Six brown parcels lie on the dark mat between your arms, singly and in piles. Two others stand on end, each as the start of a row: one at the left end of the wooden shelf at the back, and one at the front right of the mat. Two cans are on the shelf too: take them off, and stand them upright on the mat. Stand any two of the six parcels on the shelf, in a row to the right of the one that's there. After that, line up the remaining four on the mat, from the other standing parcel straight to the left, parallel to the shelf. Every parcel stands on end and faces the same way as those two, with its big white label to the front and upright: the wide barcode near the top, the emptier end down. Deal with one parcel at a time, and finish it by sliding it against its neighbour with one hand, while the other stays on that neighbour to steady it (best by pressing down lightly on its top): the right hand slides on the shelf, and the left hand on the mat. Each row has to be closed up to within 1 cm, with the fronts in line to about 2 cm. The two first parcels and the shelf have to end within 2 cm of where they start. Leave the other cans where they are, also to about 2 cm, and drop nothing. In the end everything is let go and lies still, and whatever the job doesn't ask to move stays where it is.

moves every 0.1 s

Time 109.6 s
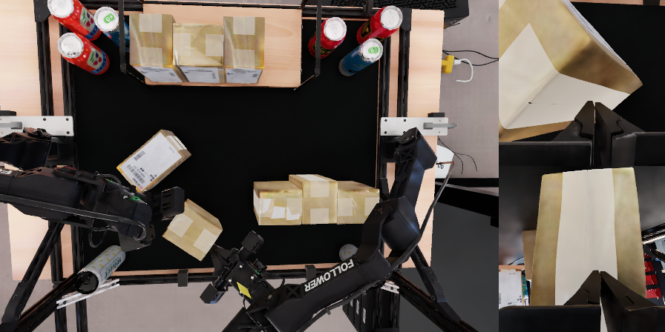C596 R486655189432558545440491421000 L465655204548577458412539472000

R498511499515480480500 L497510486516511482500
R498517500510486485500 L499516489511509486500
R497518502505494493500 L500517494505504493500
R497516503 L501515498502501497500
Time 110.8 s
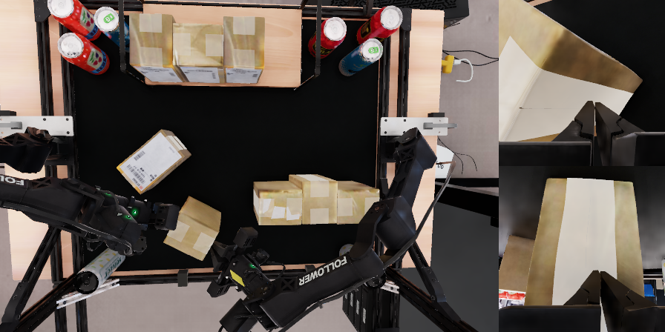C596 R487664188435564540456511411000 L464664201555575463417555489000

R498502505
R498501505
R497502505 L501499499
R497501505 L502498499
R497501505
R502502501 L497501502
R506503495 L493504504
R507499493495502500500 L490504501500499504500
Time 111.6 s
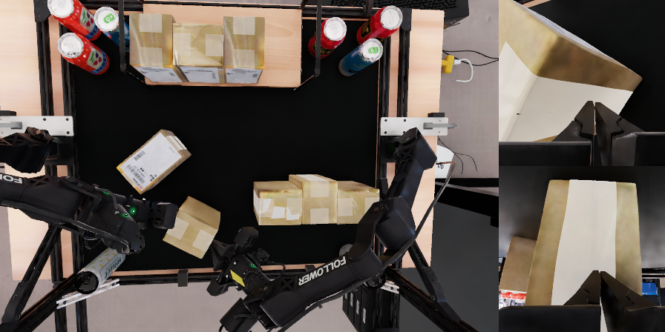C596 R487664188435564542454510412000 L463664201555574463418556489000

R508493489490502500500 L487503498500499508500
R510481488476507499500 L480500492501497516500
R513473488465511497500 L474499488503494522500
R514473495459517494500 L476495485505491523500
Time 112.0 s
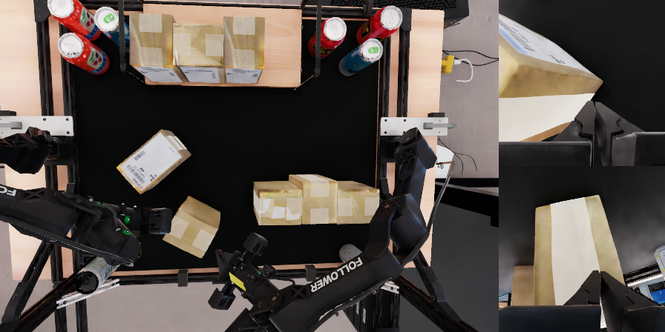C596 R492658183440575527446487417000 L456664198541584466409539486000

R513477502459522493500 L481492485506489520500
R510481510462526491500 L490488485506487516500
R507481514463528491500 L495487485507486513500
R503483519465530490500 L501487483507485509500
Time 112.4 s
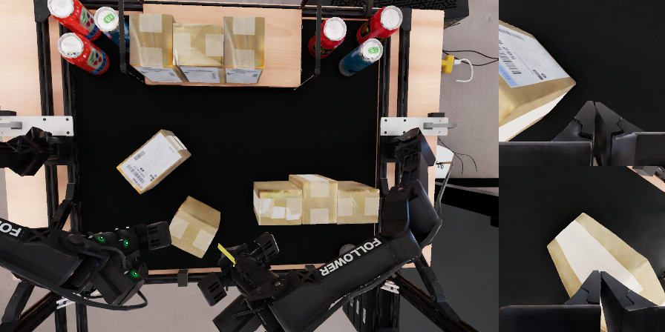C596 R495649187456590499416459464000 L451659191524595481406517470000

R502486520466531489500 L504488483508485507500
R499489521467532488500 L509490484509484504500
R498491521468532488500 L511492485510484501500
R496497521468532486500 L513496487511484498500
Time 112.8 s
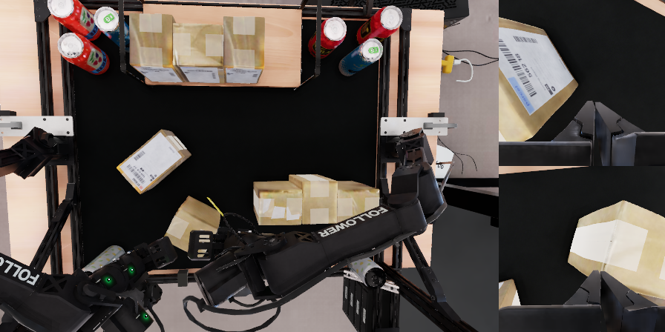C596 R495645196465591477407471524000 L455656185522598499414519452000

R494499521468532486500 L514498488512484496500
R492501521468532485500 L514501490515485494500
R492503522468531484500 L514505492517487492500
R492505523467529483500 L515507495519489489500
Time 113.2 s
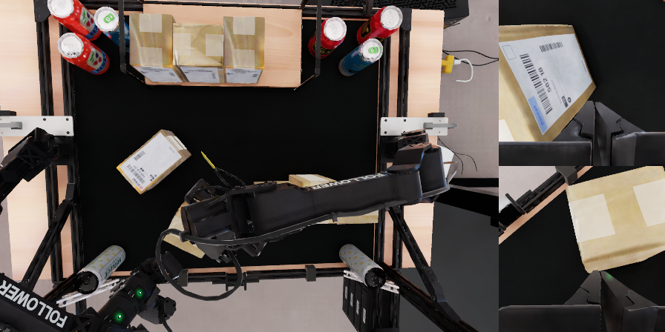C596 R491645205468583454427510568000 L461657181528592525427538443000

R491506524467529482500 L515509498521490487500
R493507524469526482500 L516509502522493485500
R494506523470523483500 L516509504522495485500
R497504517479515488500 L513506505517497489500
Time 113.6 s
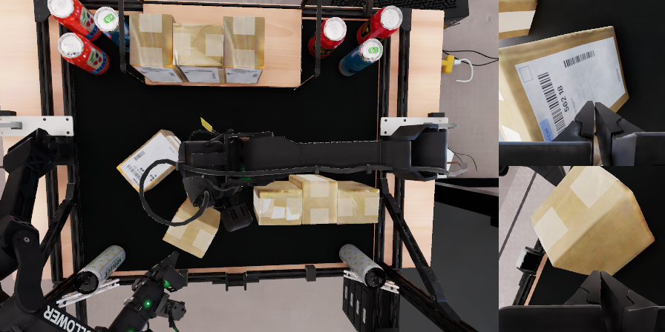C596 R488648214466568435462554575000 L468661182541574553442566453000

R498502511486509492500 L509503504512498493500
R500500504494504497500 L504501503505499496500
hold
hold
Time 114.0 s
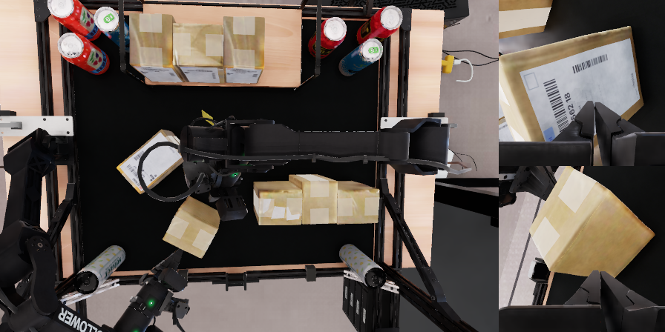C596 R488648216465564432470562573000 L469662183544568559446573457000

hold
hold
hold
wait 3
R500505499500500498500 L498502493497501500500
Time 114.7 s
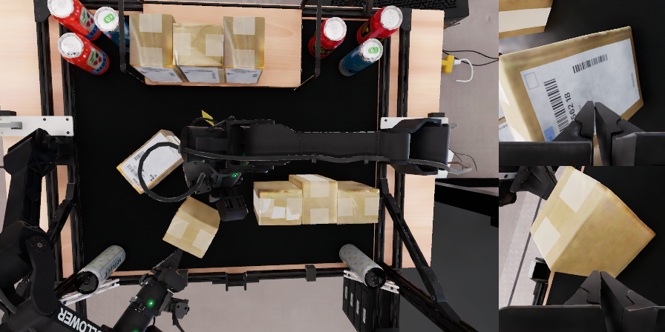C596 R488648216465564432470562573000 L469662182544568559446572457000

R499511500 L497505486494501499500
R497530500501502494500 L496510486494501500500
R496544501502504491500 L496513489495500500500
R493546494502502493500 L500514502501499501500
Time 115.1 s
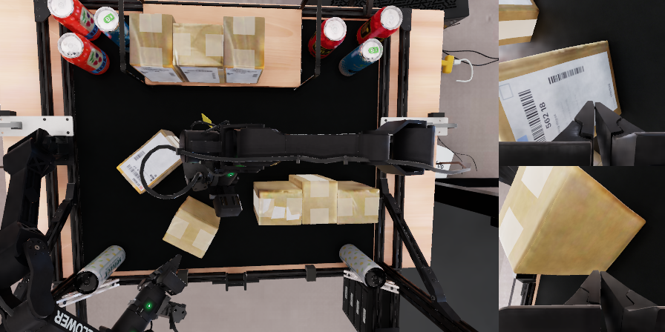C596 R488658216468567433476562574000 L468665178545571553446570453000

R491539488502499498500 L504513513505498501500
R489523485501497502500 L506509518506497500500
R490510485501497504500 L507504517505498499500
R491502486501498503500 L508501515
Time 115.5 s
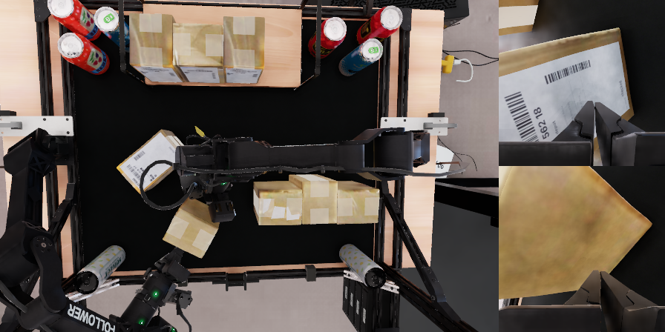C596 R484669210469568433473561575000 L470669184543567560447573457000

R492500487 L507500513
R495500491 L506499509
R498500493 L504499507
R499499496 L502500505
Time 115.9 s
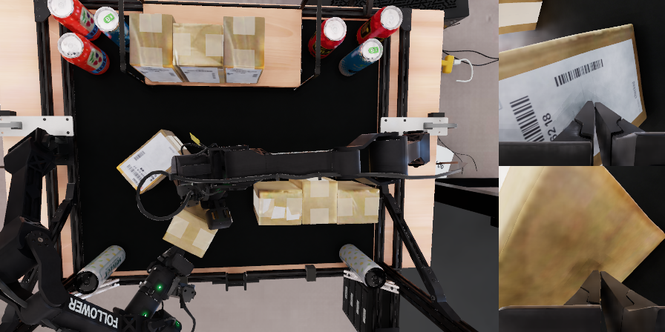C596 R482668206469568434472560575000 L472669187544568559447573456000

R500498495 L502499504
R499498495 L503498504
R500498495 L503498504
R500492495 L502493504
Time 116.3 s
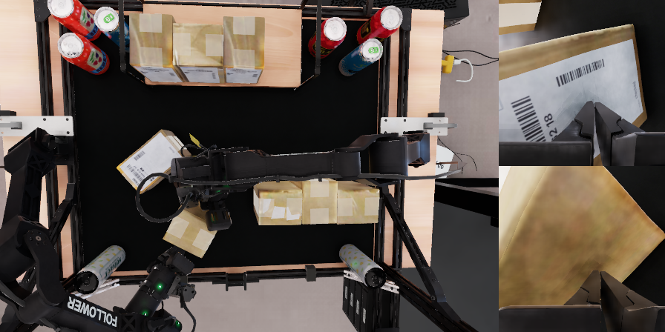C596 R482668206469569435473560576000 L472669188543569558446572456000

R500487496 L502487504
R501484498 L503485504
R502485499 L504487505
R501491498 L504492505
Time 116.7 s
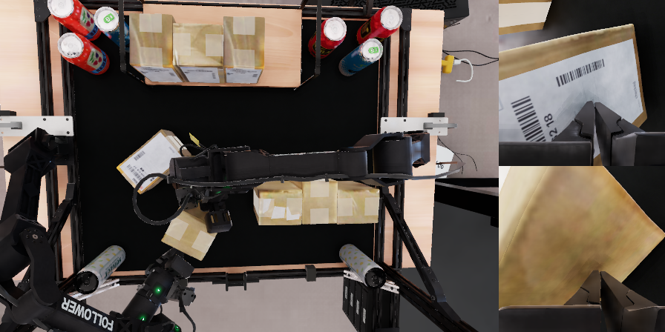C596 R483664207469569435474560576000 L472664188543569558446572456000

R500497497 L503496504
R500498496 L502498503
R500498496 L502499503
R500498496 L502499503
R500498496 L502499503
R500499496 L502499503
R500498496 L502498503
R500499496 L502499503
R503497500 L506497506
R506495503 L510494509502499499500
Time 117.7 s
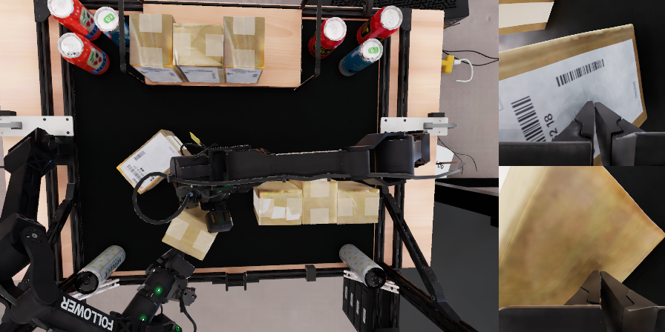C596 R483663207469569435474560576000 L473663188543569558446572456000

R513496512500497500500 L523496517505498498500
R518499521500495500500 L532498524508498497500
R521501525498495500500 L538499528511498497500
R521500524496495501500 L539498528512498497500
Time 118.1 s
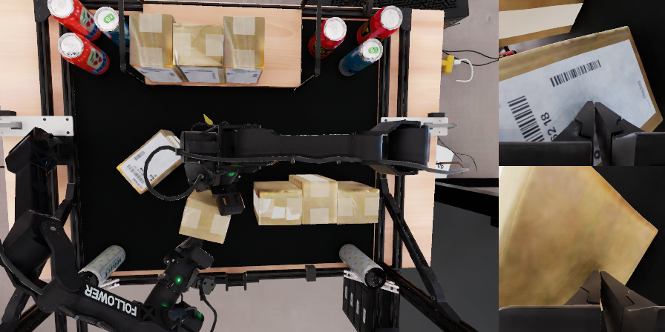C596 R490662217472569433471560574000 L485663197545561566449578463000

R515506517496497501500 L530504522509499497500
R509511509495497501500 L521511517507499499500
R505514501497498500500 L510514510505499500500
R502512497 L504513505
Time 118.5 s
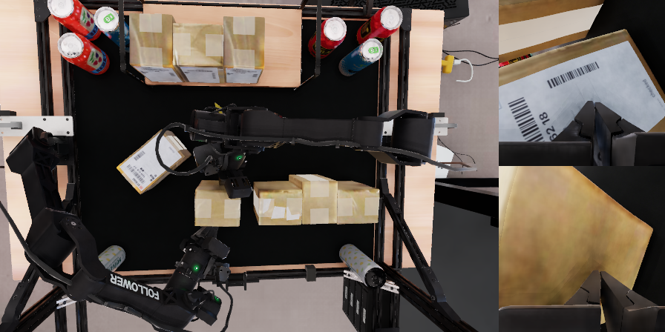C596 R493666222472565430469563571000 L492667202545555570450581469000

R501510495 L501510504
R501509495 L501509504
R501504495 L501505504
R502502495 L501502504
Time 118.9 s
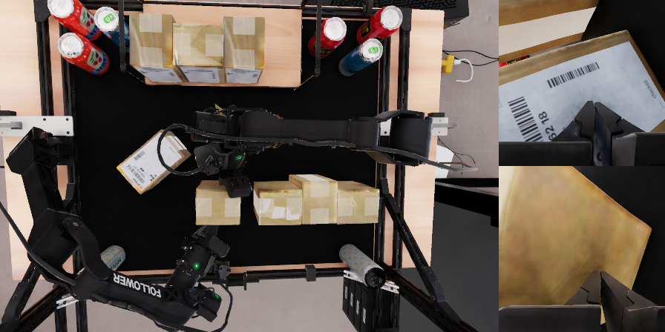C596 R493668222472565430468563571000 L492669202546554571451581469000

R501501495 L501501504
R501500495 L501500504
R501501495 L500501504
R501500495 L501501504
R502501495 L501501504
R501500495 L500501504
R501500495 L501501504
R501501502 L500500498
R500501509 L499500491
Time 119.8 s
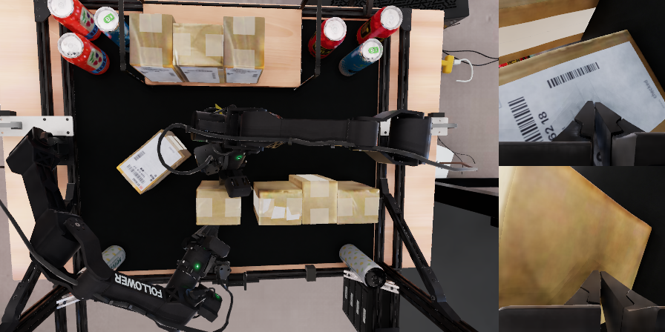C596 R493669223473565429468564570000 L492669201545554571450581470000

R502498513500500499500 L496499488498500499500
R503495516501502498500 L493497486496500498500
R510484520505505494500 L481495483490501496500
R517473522507508491500 L471494482485500494500
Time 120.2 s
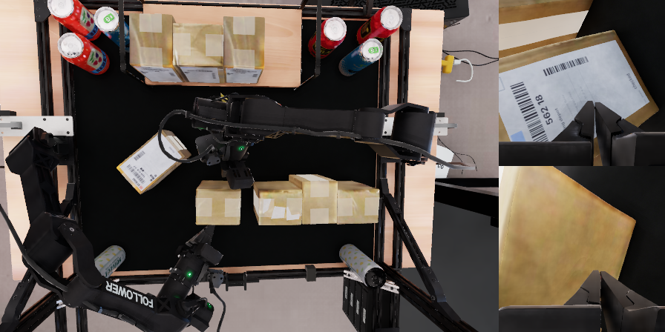C596 R495666228473567431472563572000 L489668197546556569452581466000

R524464514507506490500 L465499488485500493514
R528462505506504490500 L462504496488499493509
R531464491503501490500 L467508510490496493525
R532468482500499491500 L472510516491495492518
